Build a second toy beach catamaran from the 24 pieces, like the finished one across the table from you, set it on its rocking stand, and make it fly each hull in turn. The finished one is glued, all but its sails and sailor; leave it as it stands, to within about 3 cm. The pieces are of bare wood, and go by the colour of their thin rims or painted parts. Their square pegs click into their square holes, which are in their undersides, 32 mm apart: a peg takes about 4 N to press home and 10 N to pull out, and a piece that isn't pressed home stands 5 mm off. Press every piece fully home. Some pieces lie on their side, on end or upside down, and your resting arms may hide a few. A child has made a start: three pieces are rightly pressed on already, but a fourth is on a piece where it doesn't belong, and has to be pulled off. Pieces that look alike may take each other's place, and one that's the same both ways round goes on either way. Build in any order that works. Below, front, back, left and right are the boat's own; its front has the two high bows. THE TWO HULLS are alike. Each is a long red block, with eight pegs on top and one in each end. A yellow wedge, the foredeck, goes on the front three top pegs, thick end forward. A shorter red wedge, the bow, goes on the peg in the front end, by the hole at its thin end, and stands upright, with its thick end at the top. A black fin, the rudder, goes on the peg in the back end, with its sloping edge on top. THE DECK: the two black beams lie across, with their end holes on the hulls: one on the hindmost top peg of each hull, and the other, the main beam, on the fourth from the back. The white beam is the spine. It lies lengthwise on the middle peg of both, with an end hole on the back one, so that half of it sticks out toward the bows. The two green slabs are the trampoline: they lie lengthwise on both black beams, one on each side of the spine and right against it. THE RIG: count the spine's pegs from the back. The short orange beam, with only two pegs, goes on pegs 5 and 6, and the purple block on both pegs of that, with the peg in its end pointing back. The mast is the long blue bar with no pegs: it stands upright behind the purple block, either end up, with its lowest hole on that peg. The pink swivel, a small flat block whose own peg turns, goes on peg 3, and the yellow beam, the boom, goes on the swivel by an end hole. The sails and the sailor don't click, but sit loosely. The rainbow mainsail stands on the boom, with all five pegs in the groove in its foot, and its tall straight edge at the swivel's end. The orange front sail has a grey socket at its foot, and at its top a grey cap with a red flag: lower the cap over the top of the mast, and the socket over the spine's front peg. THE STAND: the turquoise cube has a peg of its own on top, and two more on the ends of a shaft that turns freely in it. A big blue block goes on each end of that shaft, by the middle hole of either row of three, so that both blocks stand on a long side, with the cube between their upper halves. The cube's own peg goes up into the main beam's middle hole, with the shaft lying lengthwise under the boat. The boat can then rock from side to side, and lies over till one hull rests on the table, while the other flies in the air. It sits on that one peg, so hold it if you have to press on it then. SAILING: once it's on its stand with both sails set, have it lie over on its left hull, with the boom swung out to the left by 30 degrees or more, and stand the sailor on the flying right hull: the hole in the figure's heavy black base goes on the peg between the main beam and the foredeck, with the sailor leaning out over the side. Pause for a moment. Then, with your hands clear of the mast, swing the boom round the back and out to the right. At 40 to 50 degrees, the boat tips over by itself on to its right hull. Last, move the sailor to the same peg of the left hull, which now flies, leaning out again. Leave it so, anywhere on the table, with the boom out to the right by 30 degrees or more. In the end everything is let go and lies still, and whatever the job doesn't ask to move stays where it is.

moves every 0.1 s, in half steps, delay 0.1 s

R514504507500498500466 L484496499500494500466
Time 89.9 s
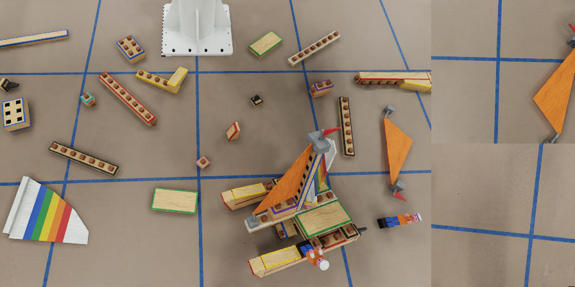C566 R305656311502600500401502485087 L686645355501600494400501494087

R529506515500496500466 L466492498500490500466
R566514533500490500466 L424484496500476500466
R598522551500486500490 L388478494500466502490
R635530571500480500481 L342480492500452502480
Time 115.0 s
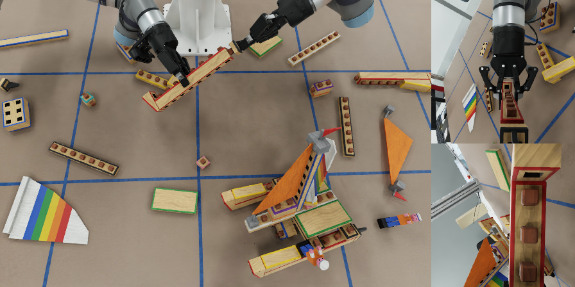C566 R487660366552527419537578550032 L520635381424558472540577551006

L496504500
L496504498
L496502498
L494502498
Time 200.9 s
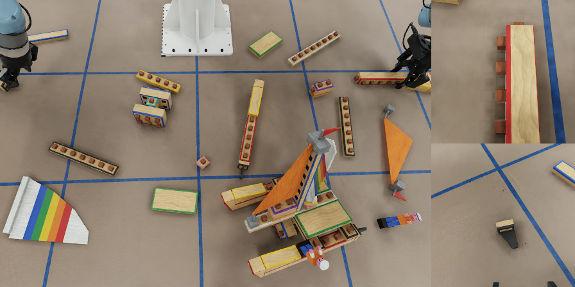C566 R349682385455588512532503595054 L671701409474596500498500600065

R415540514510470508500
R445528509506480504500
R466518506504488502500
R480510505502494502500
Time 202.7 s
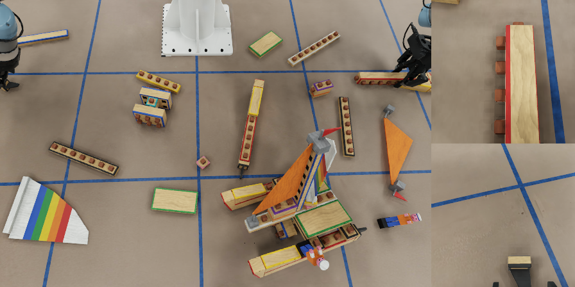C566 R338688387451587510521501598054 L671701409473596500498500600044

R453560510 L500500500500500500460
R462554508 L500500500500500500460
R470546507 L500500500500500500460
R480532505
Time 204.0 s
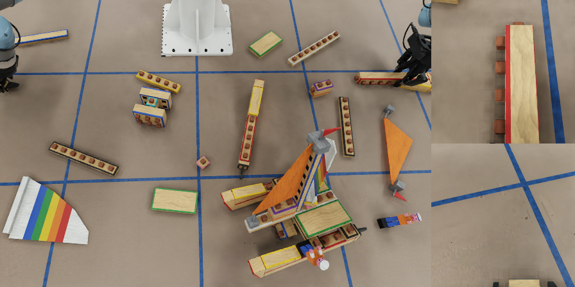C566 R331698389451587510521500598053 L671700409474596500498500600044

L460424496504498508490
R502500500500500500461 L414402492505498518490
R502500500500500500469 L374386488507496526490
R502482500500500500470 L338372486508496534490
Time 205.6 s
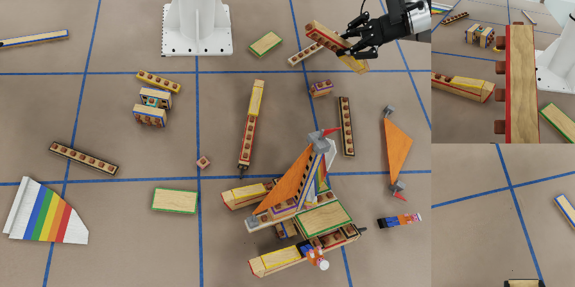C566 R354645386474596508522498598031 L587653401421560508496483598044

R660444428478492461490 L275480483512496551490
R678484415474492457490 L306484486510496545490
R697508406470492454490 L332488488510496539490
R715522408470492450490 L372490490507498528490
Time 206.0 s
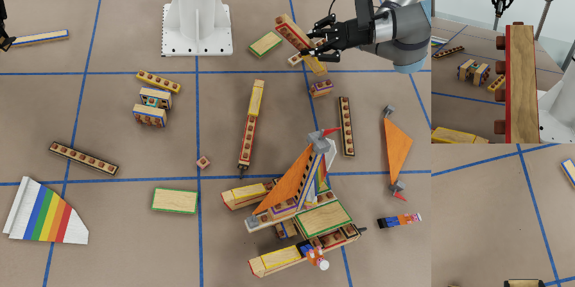C566 R377639376493600496518505598031 L559650399409541508499477597044

R726524415471492446490 L404492493505498522490
R738518428475492443490 L438494495503498514490
R743512440477494439490 L464496496502498508490
R748502456481494435490 L480498497
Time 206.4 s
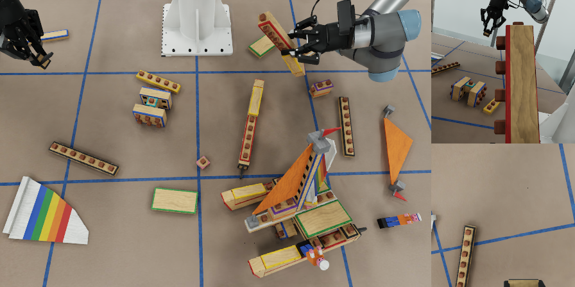C566 R401642367513598486517512598031 L550650398407535508500475597044

R750492470485496433490 L490498500
R751480486489496429490 L494498500
R750468500494496428490
R747454518498496424490
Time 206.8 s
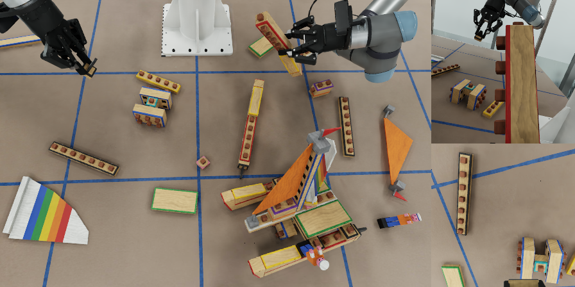C566 R435640363544588480519513597031 L549650398406534508499475597044

R745444532502496422490
R738430548508494418490
R731420561512494416490
R720406577518492413490
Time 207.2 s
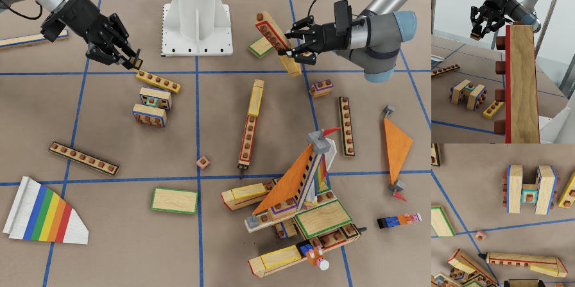C566 R464632368571569483520504598031 L549650398406534508499475597044

R712394591524490411490
R699384602531488407490
R689376611535486406490
R685392601530486409490
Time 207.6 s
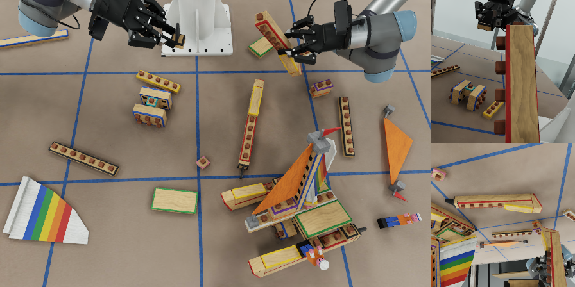C566 R486621377590543491515489598031 L549649398406534508499475597044

R684410587526488413490
R679444561518492421490
R676470541511496430490
R653496526507498444490
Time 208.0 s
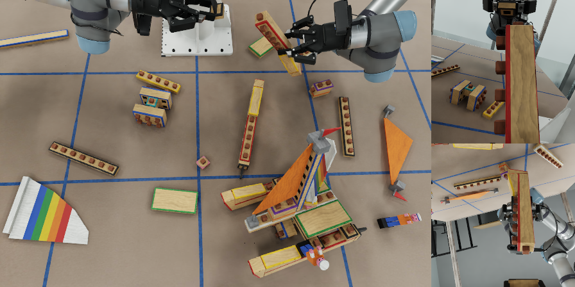C566 R508611387600509498504477597031 L549649398406534508499475597044

R631512516502500456490
R595522513501500472490
R568526511501500482490
R542522510500500490490
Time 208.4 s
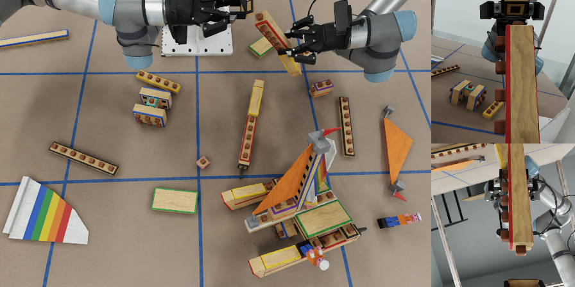C566 R523613389600492499499476597031 L549649398406534508499475597044

R524516507
R514508505
R508504504
R504502502
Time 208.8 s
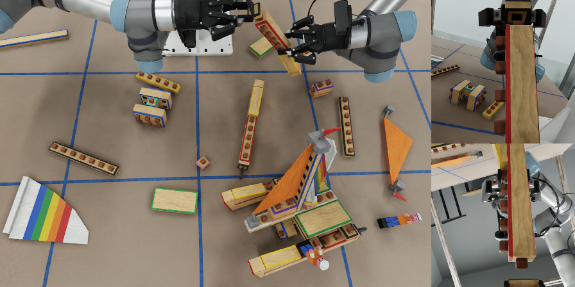C566 R526615389600490499499476597031 L549649398406534508499475597044

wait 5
R500500500
R502502500
R504504500
R506504500
R506506502
R506506502
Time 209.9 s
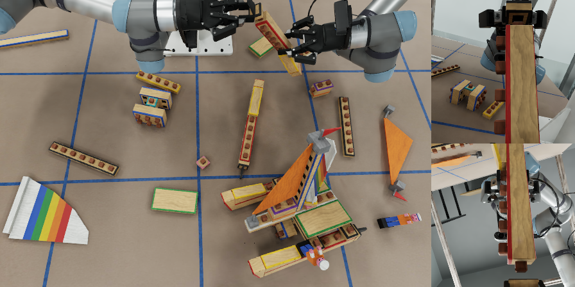C566 R526615389599490499499475597031 L549650398406534508499475597044

R506506502
R506504500
R506504500
R506506500
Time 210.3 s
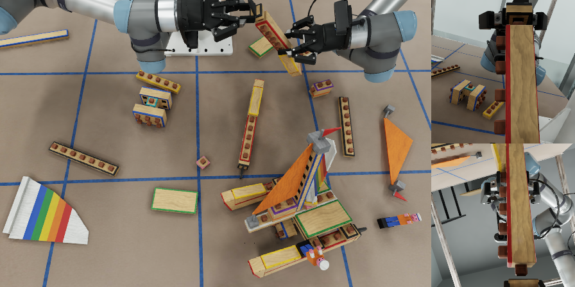C566 R527616390599490499499475597031 L549650398406534508499475597044

R506506500
R504506502
R504506502
R502506502
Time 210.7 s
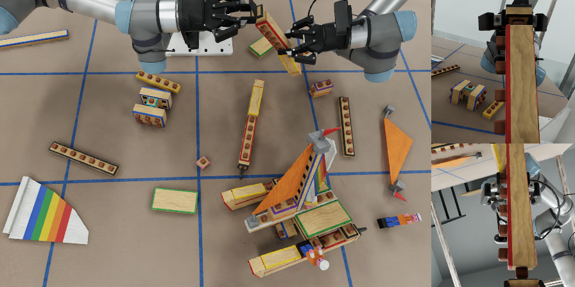C566 R528617390599490499499475597031 L549650398406534508499475597044

R502506500
R502506500
R504506500
R506506502
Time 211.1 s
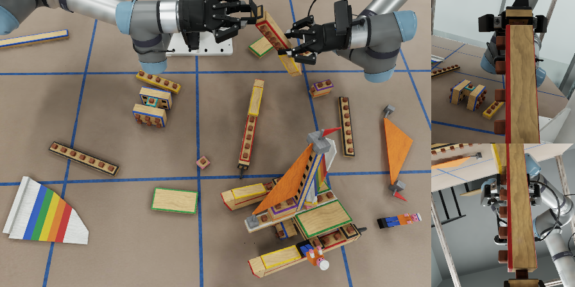C566 R528617390599490499499475597031 L549650398406534508499475597044

R506504502
R506504502
R506504502
R506506502
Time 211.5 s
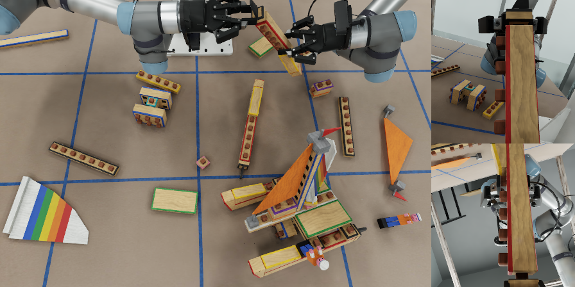C566 R528618390600490499499475597031 L549650398406534508499475597044

R506506502
R506506502
R506506502
R506506502
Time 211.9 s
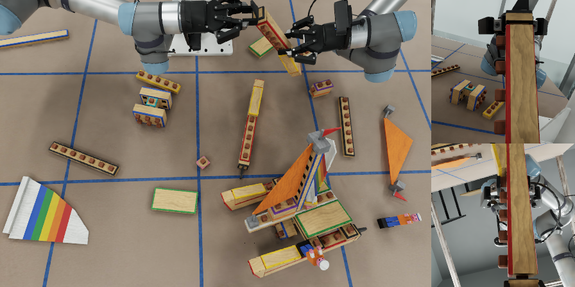C566 R529618390599490498499475597031 L549650398406534508499475597044

R506508502
R506508502
R506508502
R506508502
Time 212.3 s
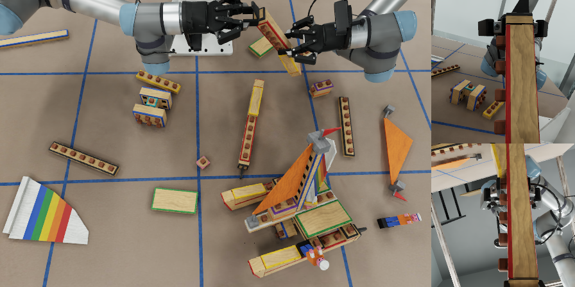C566 R529619390599490499499475597031 L549650398406534508499475597044

R506508502
R506510502
R500500500
hold
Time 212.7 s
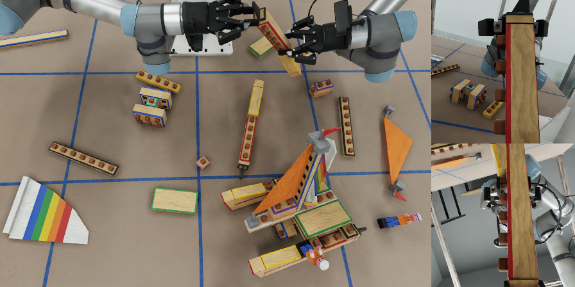C566 R530619390599489498499475597031 L549650398406534508499475597044

hold
hold
hold
hold
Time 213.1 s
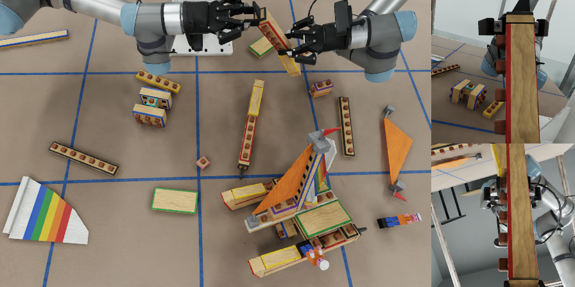C566 R530619390599490498499475597031 L549650398406534508499475597044

hold
R502504500
R504506502500498504490
R506508502
R510512502
R510512502
R510514504
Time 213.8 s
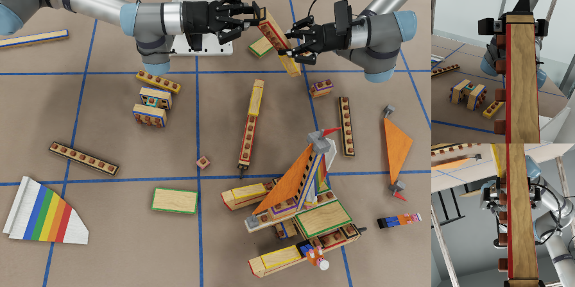C566 R530619390600490499498476597031 L549650398406534508499475597044

R500500500500500500490
R500500500
R498498500
hold
R498500500500500500517
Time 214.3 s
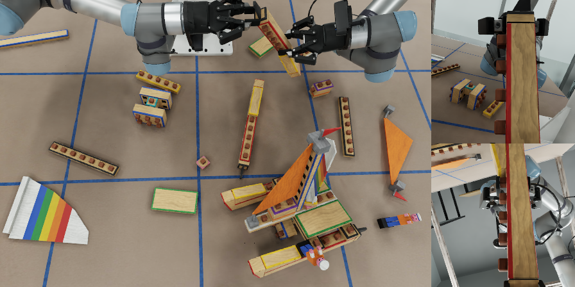C566 R530619390600490499498476597031 L549650398406534508499475597044

R500500500500500500517
R500500500500500500517
R500500500500500500517
R484502499500500500512
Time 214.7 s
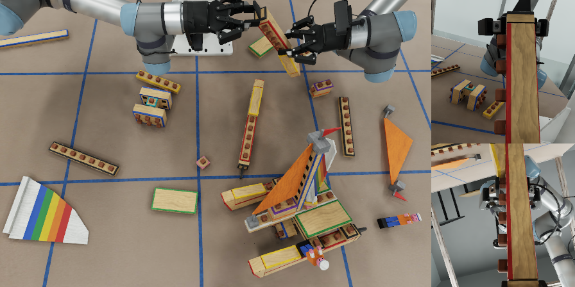C566 R530619390600490499498476597048 L549649398406534508499475597044

R466504498
R448510499504500506500
R436516499507500512500
R448532499517498529500 L513504513494502502490
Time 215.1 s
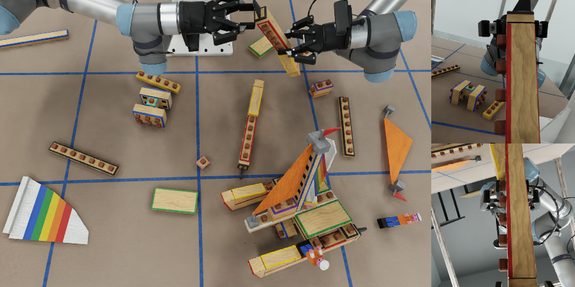C566 R526620390600492499498475597048 L549649398406534508499475597044

R462544500526498545500 L527508525488502501490
R486564499541496568500 L548514548466506498490
R504578500550496587500 L565518569446510495490
R516584499556496593500 L555520569421514480490
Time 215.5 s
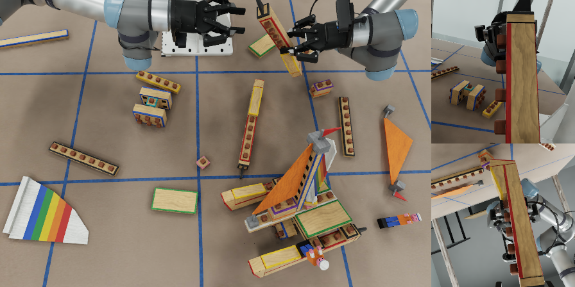C566 R523626391599513501504464593048 L553650402406534507501484599044

R520584501557496595500 L541522562401518467490
R518574501552496585500 L502528534388518446490
R518560501544496574500 L472536509381516430490
R514544501535498558500 L443534473380508416490
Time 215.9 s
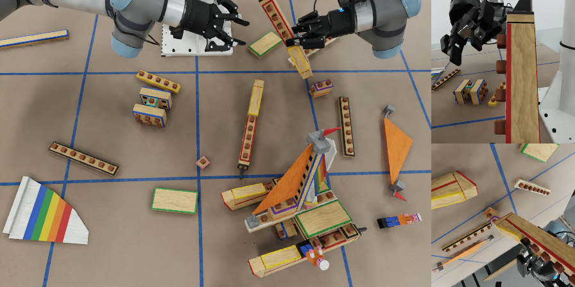C566 R525636391587548510519448583048 L555653408412548495507524597044

R510532500526498543500 L429532446382500408490
R508518500517500527500 L427510428388494414490
R504508500509500516500 L432486419394490423490
R504502500506500508500 L444466423405490435490
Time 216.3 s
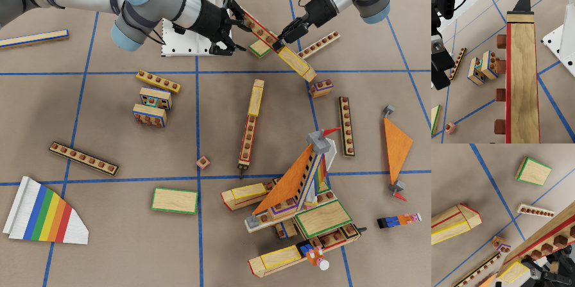C566 R526640391577561517528443577048 L546657401434566465522562576044

L448452427416492448490
R502498498 L461454444436494461490
R502496498 L468460456451496472490
L479472473469496482490
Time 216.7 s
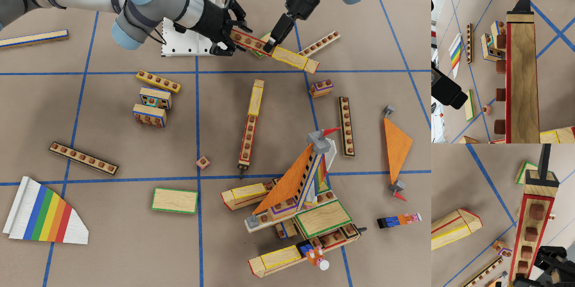C566 R526640391576562517529443577048 L540651392450562440535578552044

L489484483480498491490
L494492492490498496490
L496496496
hold
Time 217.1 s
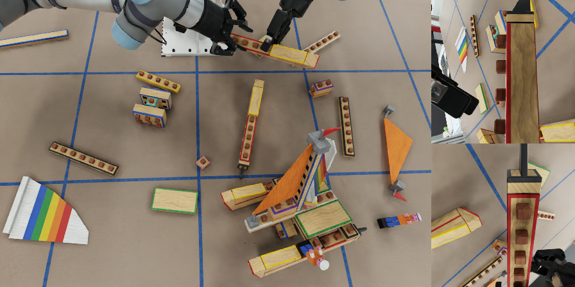C566 R526640391576562517529443577048 L539650390452560436537580547044

hold
hold
hold
hold
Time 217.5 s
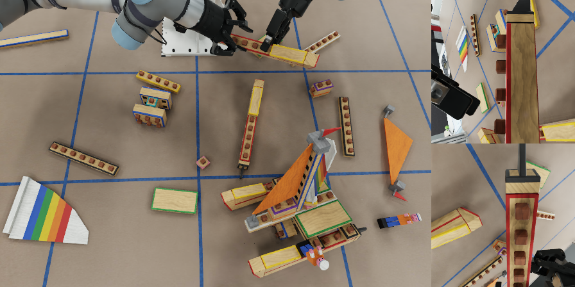C566 R526640391576562517529443577048 L539650390452560436537580547044

hold
R508512506
R513524511
R525540517498498500500
R537550524
R547554524
R553554523
